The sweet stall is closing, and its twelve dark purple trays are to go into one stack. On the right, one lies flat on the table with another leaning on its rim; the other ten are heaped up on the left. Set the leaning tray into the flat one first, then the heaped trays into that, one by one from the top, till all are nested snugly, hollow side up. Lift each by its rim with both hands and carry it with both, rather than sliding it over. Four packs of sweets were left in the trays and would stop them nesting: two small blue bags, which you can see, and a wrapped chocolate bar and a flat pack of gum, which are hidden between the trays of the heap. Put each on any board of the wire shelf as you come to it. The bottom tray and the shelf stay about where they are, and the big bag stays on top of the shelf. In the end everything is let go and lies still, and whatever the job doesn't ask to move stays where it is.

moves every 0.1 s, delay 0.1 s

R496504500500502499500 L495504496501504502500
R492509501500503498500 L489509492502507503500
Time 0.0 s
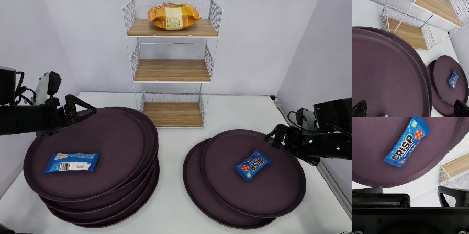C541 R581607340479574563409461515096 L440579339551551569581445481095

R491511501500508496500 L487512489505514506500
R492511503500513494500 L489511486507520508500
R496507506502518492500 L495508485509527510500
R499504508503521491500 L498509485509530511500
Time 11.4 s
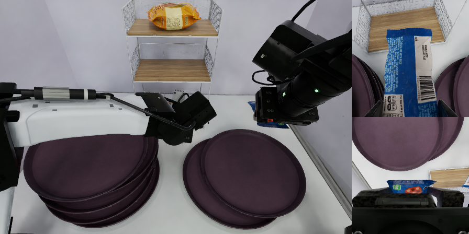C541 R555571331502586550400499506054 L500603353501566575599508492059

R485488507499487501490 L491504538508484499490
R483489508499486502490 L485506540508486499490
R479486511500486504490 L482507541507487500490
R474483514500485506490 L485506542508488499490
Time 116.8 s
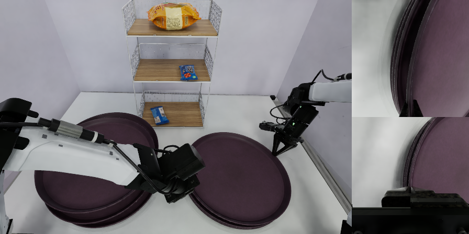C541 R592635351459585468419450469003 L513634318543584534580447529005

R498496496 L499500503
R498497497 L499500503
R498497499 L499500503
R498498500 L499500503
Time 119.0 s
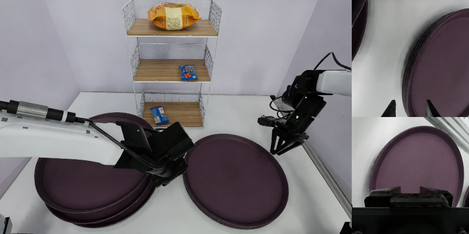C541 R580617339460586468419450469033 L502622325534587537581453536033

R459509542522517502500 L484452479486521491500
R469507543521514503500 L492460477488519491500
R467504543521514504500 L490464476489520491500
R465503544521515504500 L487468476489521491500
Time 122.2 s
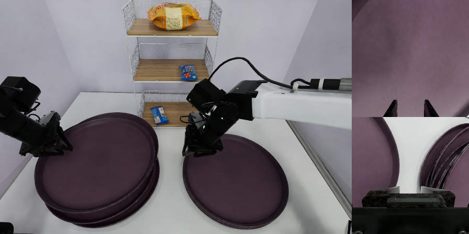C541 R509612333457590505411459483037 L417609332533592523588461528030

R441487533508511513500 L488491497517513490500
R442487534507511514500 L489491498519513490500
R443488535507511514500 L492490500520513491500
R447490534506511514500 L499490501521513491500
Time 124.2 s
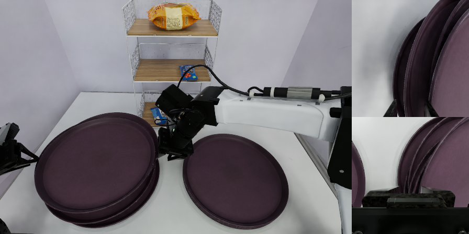C541 R491616333455589503411455489037 L392617328528583548588457522030

R471505532508507513500 L521489513514511493500
R471504532508507513500 L521489513514511493500
R471504532508507513500 L521489512514511493500
R472502531508507513500 L521488511513511493500
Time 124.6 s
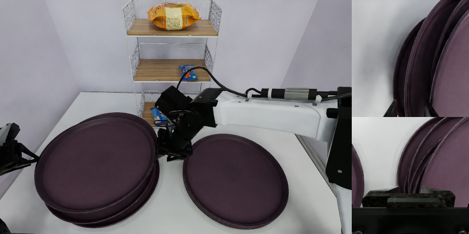C541 R490618333454589503411455491037 L392618329529582549588457521030

R475495529509506513500 L519487510511509493500
R477490525510504512500 L518487508509507492500
R478490523510503512500 L518489505507506491500
R478489523510502511500 L518491503505505490500
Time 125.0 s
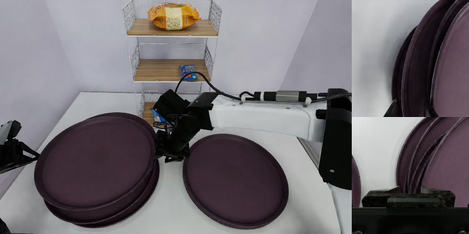C541 R488620334454588504412454494037 L392617331529580553589458514029

R479489522509502511500 L516493501503504491500
R481488518508501510500 L510496500501502494500
R483485515507500509500 L503499498499500497500
R486484512506500508500 L499501498
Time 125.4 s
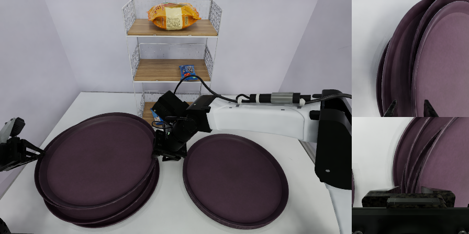C541 R486621337451587508413451493037 L397614332538574555586450507029

R489486509505500507500 L498502498
R491488507504500506500 L496502499
R494490504502500504500 L496502500
R497493502 L496502500
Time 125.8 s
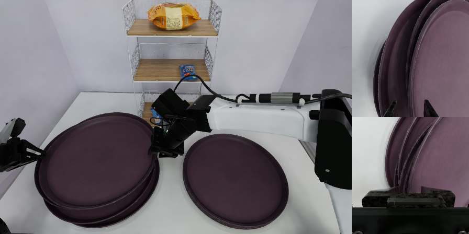C541 R483619339447584512415447492037 L398614332539574555586449507029

R499495500 L497502500
R500495499 L497502500
R500495499 L497501500
R500495499 L497501500
R500495500 L498501500
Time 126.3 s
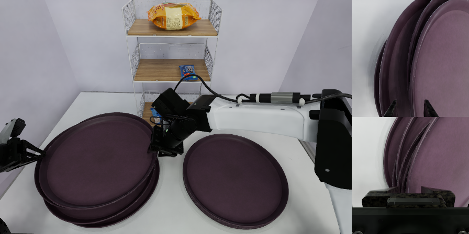C541 R483619340446583512416447491037 L398615331539574554586449508029

R500495500 L498500501
R500495500
R500496500
R500497500 L499498501
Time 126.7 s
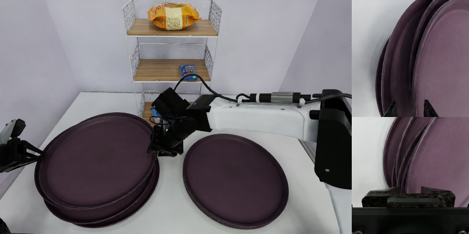C541 R483619340446583512416446491037 L397615331538575554586450509029

R501498499 L499498501
R501498499 L499498501
L499498501
L499498501
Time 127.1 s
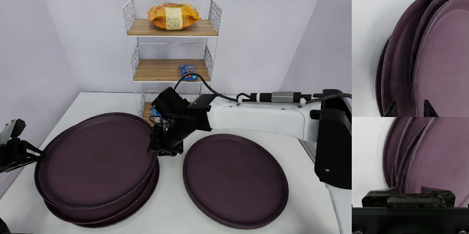C541 R483618340446583512416447491037 L397615331538575554586450509029

L500498501
L500498501
R500498500 L499498501
R501499503501500500486 L502501505501500500494
R503499506501499500486 L505503508502500499494
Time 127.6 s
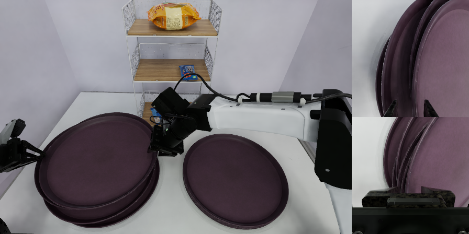C541 R483618340446583512416447492036 L397615331538575554586450509028

R504500508501499500490 L507505510
R502499508 L507506510
R498501504502498501494 L506508506501500500495
R494503500502497500494 L504509503500500500495
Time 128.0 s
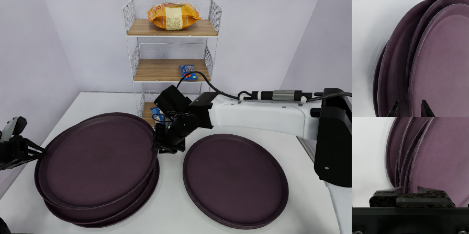C541 R485618342447584513415447493024 L398614334538574555586449508023

R493503498502497500491 L503510500499500500491
R493503499501497500495 L504510499499501500494
R496506500 L504510498
R497508499 L505510498
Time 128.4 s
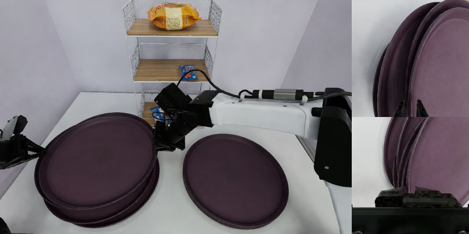C541 R484617343446583514416446493015 L398614335538574556586450508014

R497510498 L505510497
R497510498 L504509498
R498509499500498499495 L501504499499500500495
R498509499500498499495 L499500500500500500495
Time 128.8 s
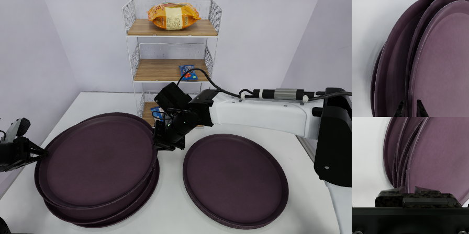C541 R484616343446583514416446492014 L399617334539574555586449508013

R498508499500499499487 L499499500500500500487
R499506499500499500490 L499498500500500500490
R496504499 L501501500500500500493
R494506498 L502503500500500500493
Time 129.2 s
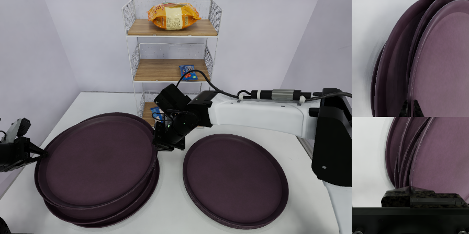C541 R484618343447584514415448492004 L399617334539574555586449508007

R494506498 L502502500500500500493
R495506499 L502502500
R495506498 L502502500
R494506498 L502503499
R494506498 L502502499
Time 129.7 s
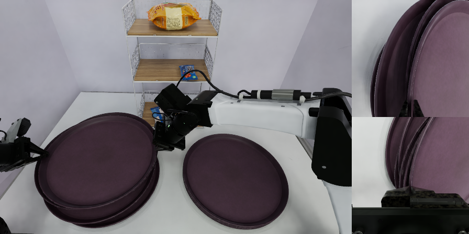C541 R484618343447584514415447492004 L399617335538574555586449508007

R494505498 L502502499
R494505498 L502502499
R495505498 L502502499
R495505497 L502503498
R495504496 L502503497
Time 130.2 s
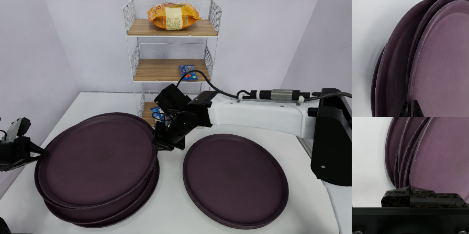C541 R484618344447583514415447492004 L399617335538574556586450508007

R495505496 L502503497
R498494498 L501494499500500500493
R500484500500500500497 L500486500
R504477496500502500497 L503479504500502500493
R508470493500504500497 L507472508500505500493
R521466488500508500497 L520469514500508500493
R534462484501510500497 L533469519501511498493
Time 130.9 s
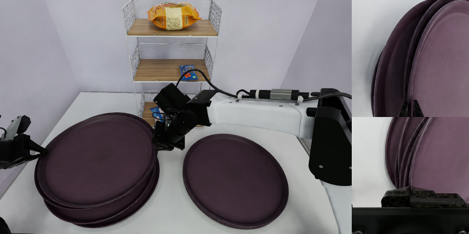C541 R485618344448584513415448496004 L399614336538575554587451507006

R539460482502509501497 L538473518501511497494
R543456483503508502497 L542474516501510496494
R542459487504507503497 L543476516501508496494
R543462489504506504497 L544476517501507497494
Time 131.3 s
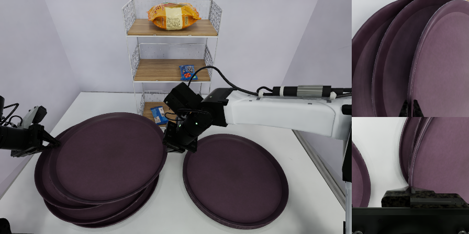C541 R496615339453587516413451507004 L410610340544576548587451498006

R532465494505504504497 L533478515503505497494
R532466496506503504497 L533478515503504498494
R533467497506503505497 L535478515504503498494
R541467496506504505497 L544477516503504498494
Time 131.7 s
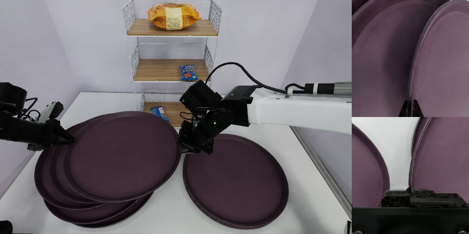C541 R506612336455588517413453513004 L421608342547576544586450494006

R534467498507502505497 L536477516504503498494
R534467499507501505497 L536477514504502498494
R536469500507501506497 L538479513504501498494
R543470499507500506497 L545480512504501498494
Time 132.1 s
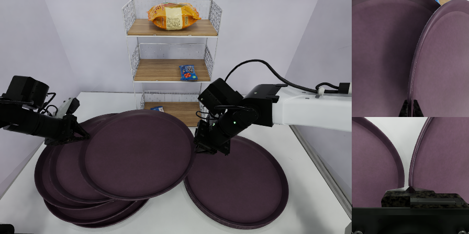C541 R518609335457588519413454517004 L432606344549576541586450490006

R535470499507500506497 L537480511504501498494
R535471500507499505497 L537481510504500498494
R535473500507498506497 L537482508504499498494
R542476499506498506497 L544484507503499499494
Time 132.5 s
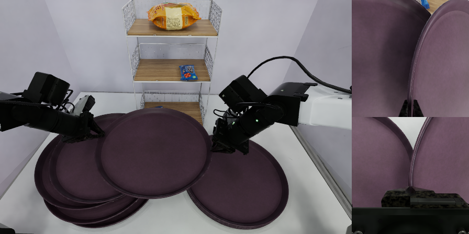C541 R530607335458588520413454519004 L444605345551576541585449488006

R534476497506497506497 L537484507503499499494
R534477498507496505497 L537485506503498499494
R536480499507495505497 L537487504504497499494
R542483497506495505497 L543489501503497499494
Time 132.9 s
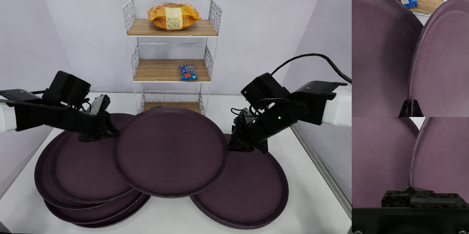C541 R542606335458588520413454520003 L456604345551576540585449488006

R533482496506495505497 L535489503503497499494
R532484497506494506497 L535490502503496499494
R534487499506493506497 L535492500503495499494
R540492498505492506497 L542495497503494499494
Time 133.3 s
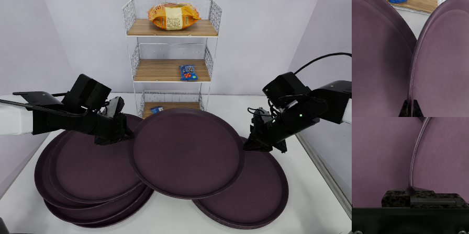C541 R554606335457588520413454518003 L468604343551576541585448490006

R531490496505492505497 L534495500503495499494
R529492497506491505497 L532496498503493499494
R529495499505490505497 L531498496503491500494
R536500500505488505497 L537500493503489500494
